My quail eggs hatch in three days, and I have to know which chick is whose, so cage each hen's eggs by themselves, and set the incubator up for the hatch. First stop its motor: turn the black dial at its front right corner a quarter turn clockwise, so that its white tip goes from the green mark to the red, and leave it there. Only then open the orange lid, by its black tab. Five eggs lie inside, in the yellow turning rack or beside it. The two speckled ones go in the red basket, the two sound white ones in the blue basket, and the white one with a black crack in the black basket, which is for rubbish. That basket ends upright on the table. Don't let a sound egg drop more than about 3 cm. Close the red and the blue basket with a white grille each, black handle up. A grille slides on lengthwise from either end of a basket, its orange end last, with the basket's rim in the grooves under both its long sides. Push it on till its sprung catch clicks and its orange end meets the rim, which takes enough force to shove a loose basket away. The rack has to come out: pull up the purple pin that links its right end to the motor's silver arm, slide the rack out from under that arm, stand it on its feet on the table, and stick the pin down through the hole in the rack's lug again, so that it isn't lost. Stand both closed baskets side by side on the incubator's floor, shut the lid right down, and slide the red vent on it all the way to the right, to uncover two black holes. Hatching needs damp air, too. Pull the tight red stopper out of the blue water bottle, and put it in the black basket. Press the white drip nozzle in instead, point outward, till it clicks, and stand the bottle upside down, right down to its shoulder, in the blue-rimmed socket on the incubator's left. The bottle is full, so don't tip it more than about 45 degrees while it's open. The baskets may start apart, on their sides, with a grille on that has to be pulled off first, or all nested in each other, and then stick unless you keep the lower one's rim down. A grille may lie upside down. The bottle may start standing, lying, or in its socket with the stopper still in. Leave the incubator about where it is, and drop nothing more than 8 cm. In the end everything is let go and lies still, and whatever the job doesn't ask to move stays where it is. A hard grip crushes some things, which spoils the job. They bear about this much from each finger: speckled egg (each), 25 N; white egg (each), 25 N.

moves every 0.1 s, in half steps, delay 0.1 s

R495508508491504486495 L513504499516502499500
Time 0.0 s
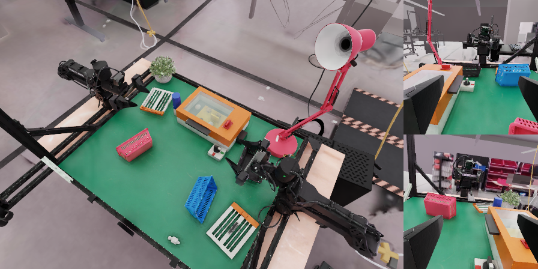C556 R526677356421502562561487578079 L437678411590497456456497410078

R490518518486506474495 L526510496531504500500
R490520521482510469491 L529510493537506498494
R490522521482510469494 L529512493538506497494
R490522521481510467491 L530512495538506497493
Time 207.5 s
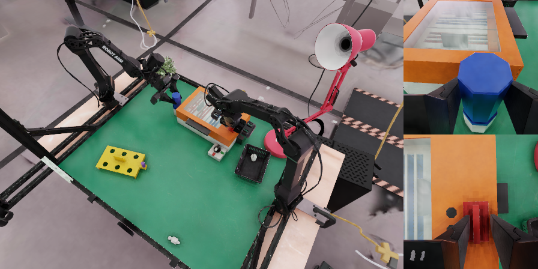C556 R533702396520595525580499440022 L468707435577548458451500413038

L500500500500500500463
hold
hold
hold
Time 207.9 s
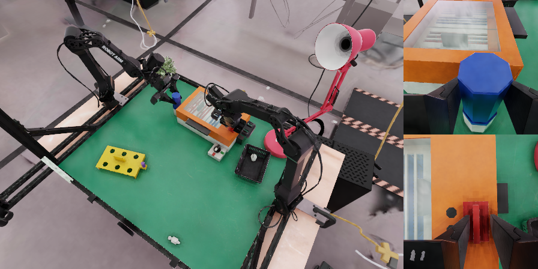C556 R533702396520595525580499440022 L468707435577548458451500413038

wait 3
R496464493 L499460498
R491428486 L499422498
R502408515504496502500 L498392497502500499490
R520408546508492505500 L500386496503500498490
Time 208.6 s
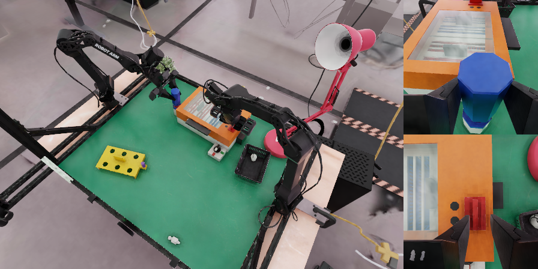C556 R533694395520595524580498440022 L468697434576549458451500413038

R499402539518484510505 L506402487515504486490
R469398508523478514505 L510430479525506479490
R454412484523478514506 L511460476527506478490
R463426479519480512500 L510474479522504479490
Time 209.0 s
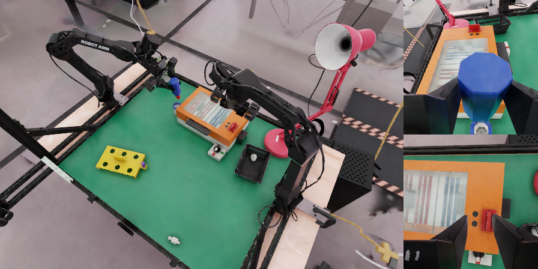C556 R530676400510592537586510451026 L470681432579546460449514415038

R466436479518482510500 L510484482520504483490
R469434477516484511500 L511484484520504483490
R471434473517484513500 L511486484520504483490
R473432472517484513500 L510486482521506482490
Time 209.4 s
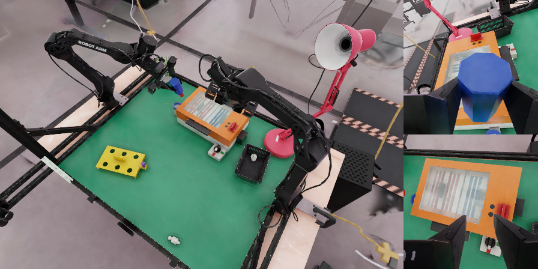C556 R524665397500589546590520462029 L472678429583543464449530419038

R477432467516484514507 L512486481521506482490
R480430465516484514507 L510488482520504483490
R481430467516484514500 L510490482520504483490
R487458480510490508500 L505494490511502488490
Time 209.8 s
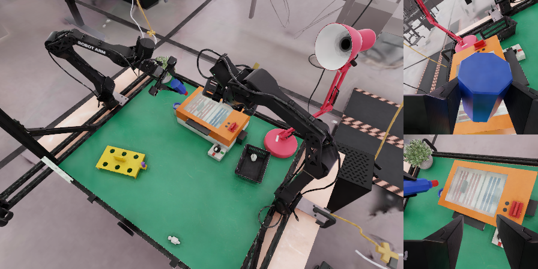C556 R518650390484582556591533477035 L474675425587536466451549428038

R484470467510492508500 L507494489513504487490
R476470451511490510500 L509490485516504485490
R469464444512488511500 L510490482520504483490
R469486444507492507500 L510490479523504481490
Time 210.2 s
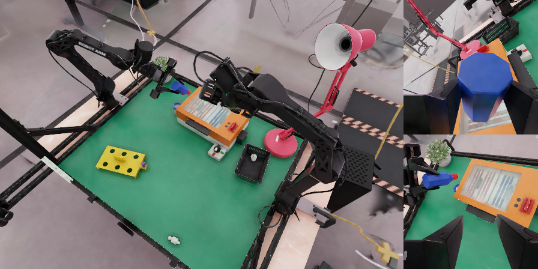C556 R514644382475576560591540487035 L476674422589531467454561435038

R467504440504496507500 L513488475527506478490
R476510458 L510492482520504483490
R489502483 L510492482521504482490
L511490476525506479490
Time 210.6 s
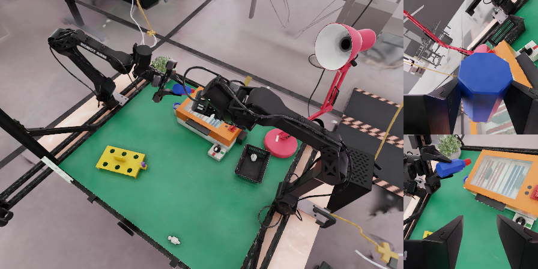C556 R508645373471574561590543491035 L479672419591525468461576447038

R503496501 L515488471531508473490
R501496502 L516488473531506473490
R501496502 L515488471531506473490
L513488473531506473490
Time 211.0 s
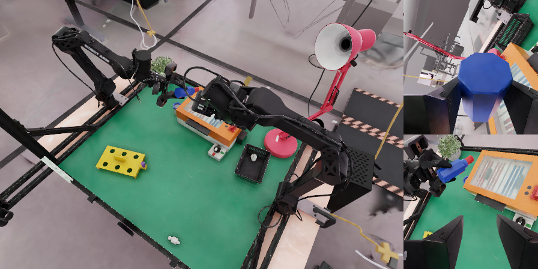C556 R509644373471574561590543491035 L482670414593516467473590466038

L512490471531508473490
L513490473531508473490
L515490471531506473490
L515492471531506473490
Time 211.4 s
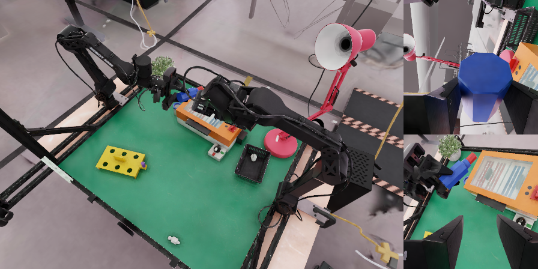C556 R508644373471574561590543491035 L486668409593506464488599488038

L514490470529506472490
L515490471529508472490
L514490470531508473490
L514492470531508473490
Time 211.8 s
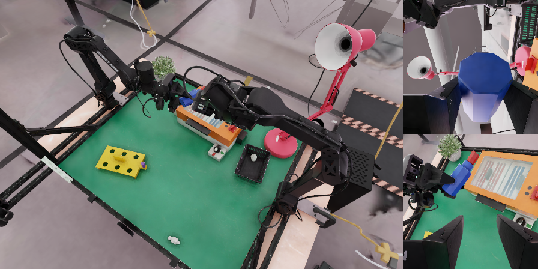C556 R508644373471574561590543491035 L489666403591497460507599509038

L514494470531506473490
L512494471529506472490
L514496470531506473490
L512496471531508473490
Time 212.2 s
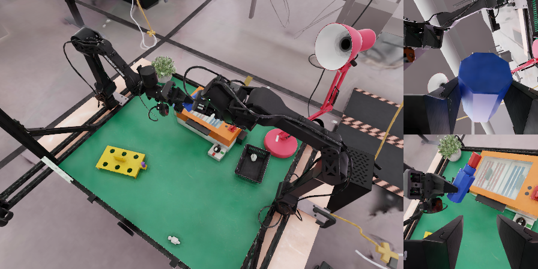C556 R509644373471574561590543491035 L493665398588491454525592529038

L514498470531508473490
L512500471529506472490
L514500470529506472490
L512502471531506473490
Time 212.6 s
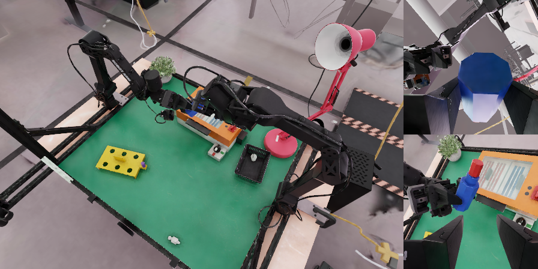C556 R509644373471574561590543491035 L495664392583486446543578545038

L514500470531508473490
L512502471531508473490
L507500481518504484490
L508498486516502485490
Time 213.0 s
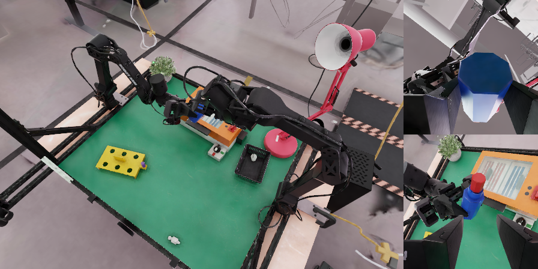C556 R509644373471574561590543491035 L498664386577484438558559556038

L508500483518504484490
L508502483518504484490
L505500490511502491490
L504498491507502493490
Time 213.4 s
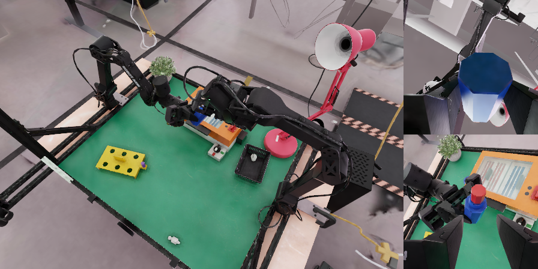C556 R509644373471573561590543491035 L499664383574484435564547561038

L504496491508502490490
L502500489510504489490
L504500491511502491490
L504500491511502491490
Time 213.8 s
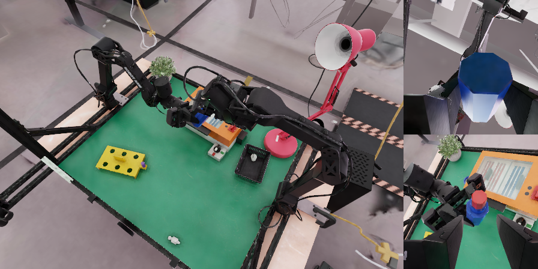C556 R509644373471573561590543491035 L500665381572484432567540562038

L505498490511502491490
L503498493506502494490
L502496499
hold
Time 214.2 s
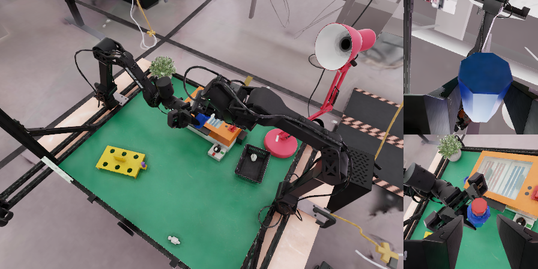C556 R509644373471573561590543491035 L501664379570484431570533564038

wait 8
R495510508505498497500
R490522518510496494500
R492520514508496495500
R494514513
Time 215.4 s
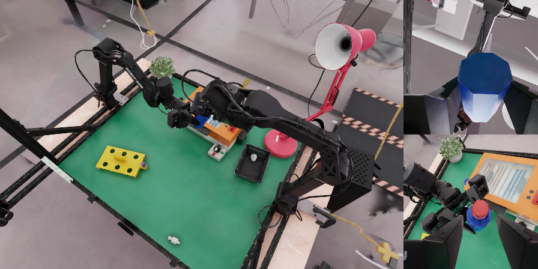C556 R507647375471572564591541494035 L501664379570484431570533563038

R494514513
R494516513502500499500
R496510509
R497506507
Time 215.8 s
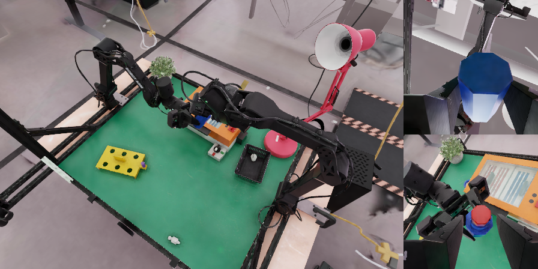C556 R506649377471571564591541495035 L501664379570484431570533563038

R497508507
R495510508
R495508508
R497506507
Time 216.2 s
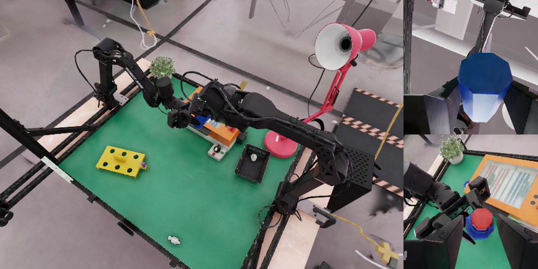C556 R506650378471571565591541495035 L501664379570484431570533563038

R497508507
R499506506
R498504501500500500465
R500502500500500500465
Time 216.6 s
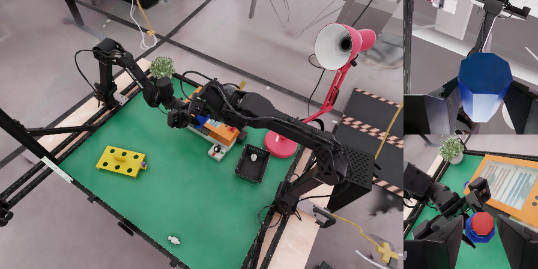C556 R505651380471571565591541495029 L501664379570484431570533563038

R500502500500500500478
R500502500500500500482
R500500500500500500482
R500502500500500500482
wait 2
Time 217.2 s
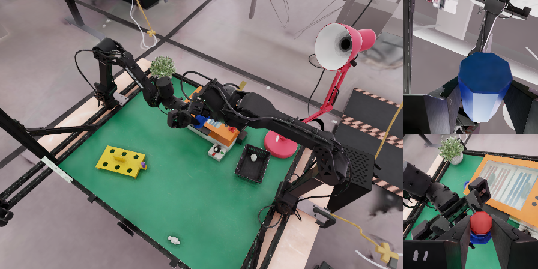C556 R505651380471571565591541495020 L501664379570484430570533563038

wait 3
R503494501
R507490500
R507484500
R507484500
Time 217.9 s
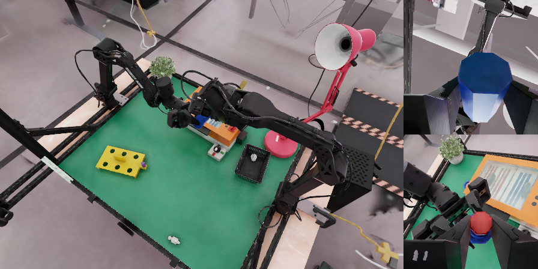C556 R506651380471571565591541495020 L501664379570484430570533563038

R511480498
R511480498
R515470498
R519460497
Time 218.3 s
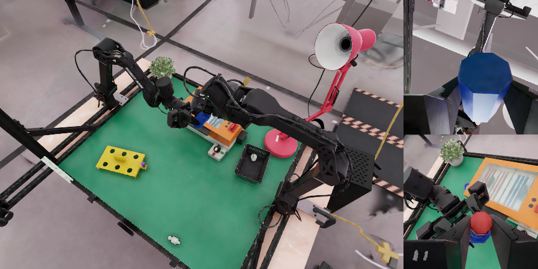C556 R508647380471571565591541495019 L501664379570484430570533563038

R513474499
R504490500
hold
hold
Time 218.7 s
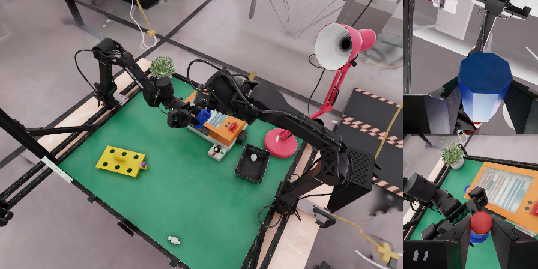C556 R510643379471571565591541495019 L501664379570484430570533563038

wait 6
R513502494497490492490
R529504489496480486490
R537526484496472483490
R539550483495470482490
R530546488496478486490
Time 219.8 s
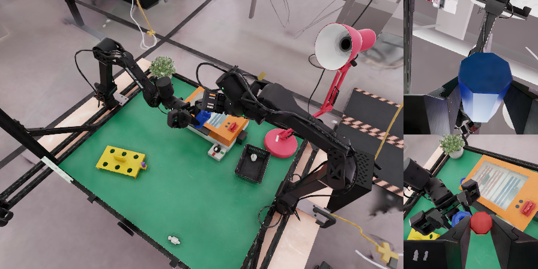C556 R515646377469575558594533507019 L501664379570484430570533563038

R529544489497478488490
R533554484496474486490
R530550488496478486490
R529550486496478486490
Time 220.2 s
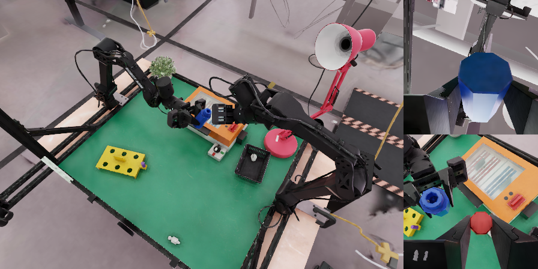C556 R522656375467580550594525523019 L501664379570484430570533563038

R534554486495476484490
R530550488496476486490
R529552486496476486490
R534558486496476486490
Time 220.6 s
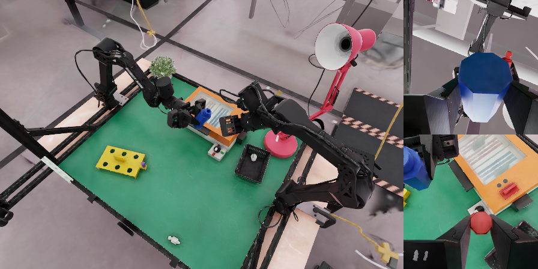C556 R528664373467584543592518535019 L501664379570484430570533563038

R530554488496478486490
R530554488496478486490
R534558486496476486490
R532558487496476486490
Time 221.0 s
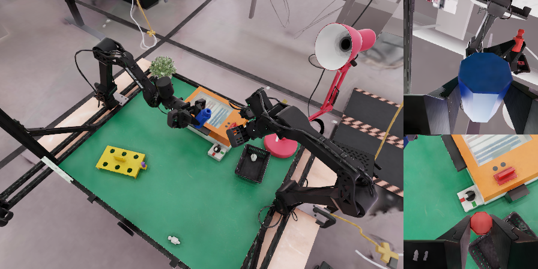C556 R534674370469588536587511548019 L501664379570484430570533563038

R530556488496476486490
R532560487496476486490
R532560487496478486490
R532562487496476486490
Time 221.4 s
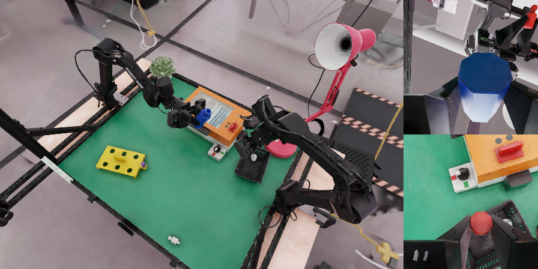C556 R541688367472592526577505564019 L501664379570484430570533563038

R532564487496476486490
R532564487496476486490
R529564486496478486490
R527566490497480488490
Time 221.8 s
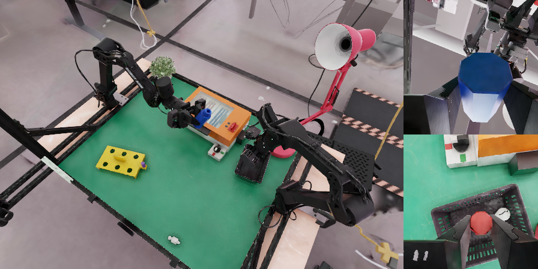C556 R547698365476595520567501574019 L501664379570484430570533563038

R522562491496484490490
R516552495498490494490
R508546497
R503538501
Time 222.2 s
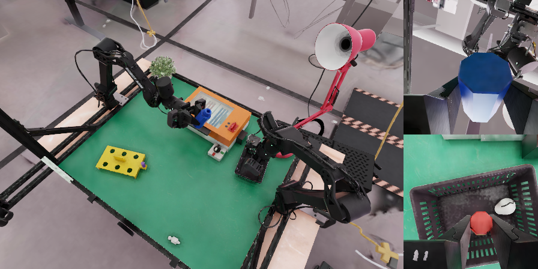C556 R551711363480597516558499581019 L501664379570484430570533563038

R502526499499498498490
R500520500
R500520500
R502520499
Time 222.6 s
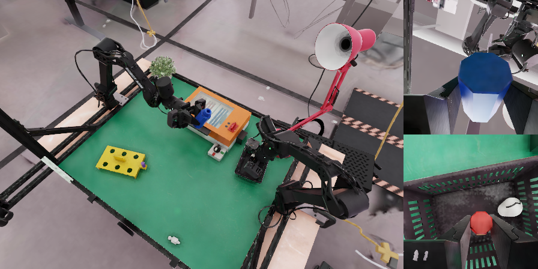C556 R551716363481597515558499582019 L501664379570484430570533563038

R501516497
R499512498
R500512500
R500510500
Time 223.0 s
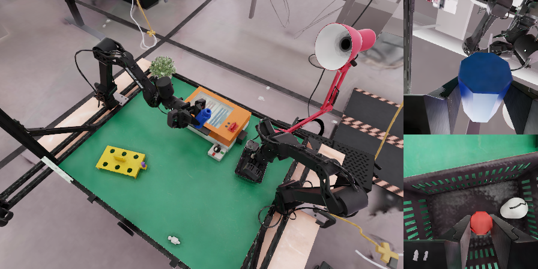C556 R551719363481597515557499582019 L501664379570484430570533563038

R500510500
R499510498
R500506500500500500514
R502504499500500500514
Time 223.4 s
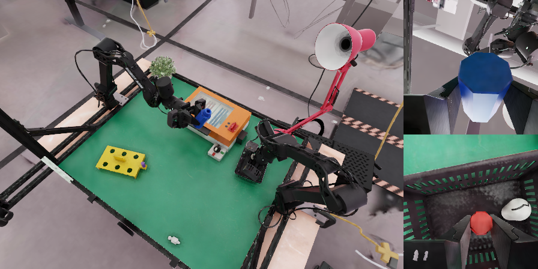C556 R551721363481597515557498582020 L501664379570484430570533563038

R502502499500500500512
hold
hold
hold
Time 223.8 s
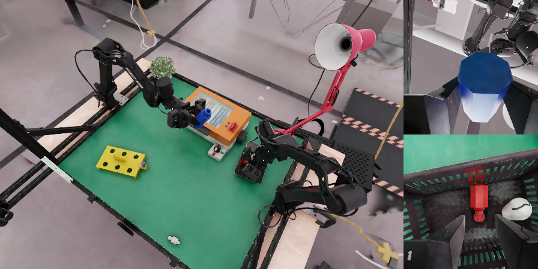C556 R551721363481597515557498582032 L501664379570484430570533563038

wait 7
R507464496
R512428492
R488422470499500503500
R462436448500498504500
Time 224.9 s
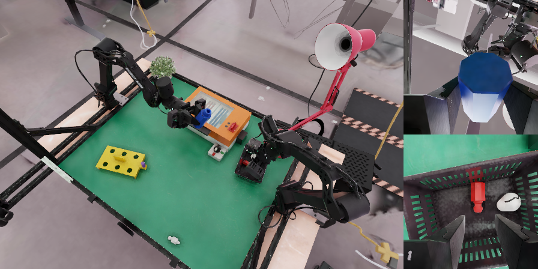C556 R553715362481597515558498582032 L501664379570484430570533563038

R447464443502498506500
R447488446502498506500
R447500446
R467500467
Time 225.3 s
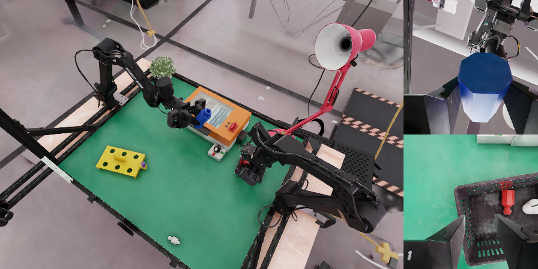C556 R543707351478596516556499583032 L501664379570484430570533563038

R470500467502498503500
R456498457502496506500
R447498446502498506500
R467500467
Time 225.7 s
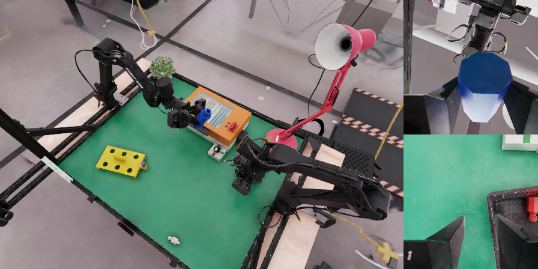C556 R536706344476596517554499584032 L501664379570484430570533563038

R467500467501498502500
R458500456499498503500
R447500446500498504500
R465500468
